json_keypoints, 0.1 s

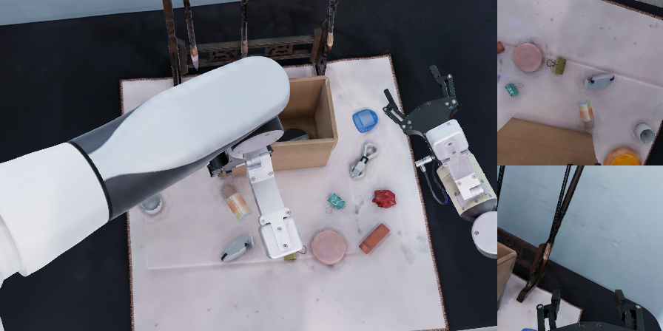R 604 -225 147, 95 31 -3, 30 -88 38, 69. L 485 49 158, 11 3 -99, -32 95 0, 28. Camera 170 48 999, 35 -1 -94, -4 -100 0
{"right": {"points": [489.9, -261.7, 150.3, 590.7, -185.5, 129.7, 617.2, -263.7, 164.0]}, "left": {"points": [471.4, 44.6, 277.5, 477.6, 71.2, 158.3, 492.6, 26.0, 158.5]}}

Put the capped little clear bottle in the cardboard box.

{"left": {"points": [458.3, 46.8, 243.6, 463.6, 74.4, 124.6, 481.4, 30.3, 124.7]}}
